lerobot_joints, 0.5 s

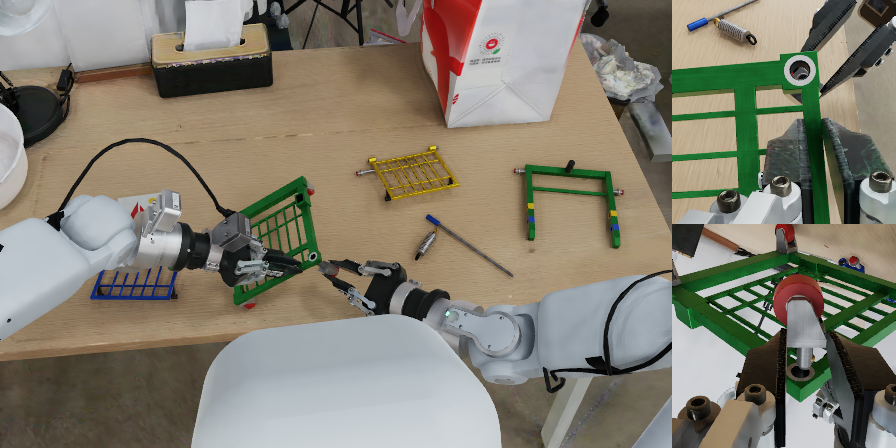R joints 41 39 -116 111 -122 -25 -22, 537 -58 90, 66 71 -24, -74 56 -38, 17. L joints -36 -50 93 -78 -79 -8 47, 541 -5 101, 3 -88 -47, -100 -3 0, 8. Camera -122 22 1037, 62 -8 -78, -13 -99 0
{"right_j1.pos": 41.1, "right_j2.pos": 38.8, "right_j3.pos": -115.5, "right_j4.pos": 110.7, "right_j5.pos": -122.4, "right_j6.pos": -24.7, "right_j7.pos": -21.8, "right_grip.pos": 18, "left_j1.pos": -36.4, "left_j2.pos": -50.0, "left_j3.pos": 92.7, "left_j4.pos": -78.0, "left_j5.pos": -79.4, "left_j6.pos": -8.5, "left_j7.pos": 46.9, "left_grip.pos": 8}

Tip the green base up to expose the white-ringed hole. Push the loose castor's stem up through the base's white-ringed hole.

{"right_j1.pos": 40.5, "right_j2.pos": 37.7, "right_j3.pos": -113.0, "right_j4.pos": 111.7, "right_j5.pos": -122.2, "right_j6.pos": -22.5, "right_j7.pos": -21.2, "right_grip.pos": 0, "left_j1.pos": -36.4, "left_j2.pos": -50.0, "left_j3.pos": 92.7, "left_j4.pos": -78.0, "left_j5.pos": -79.4, "left_j6.pos": -8.5, "left_j7.pos": 46.9, "left_grip.pos": 0}
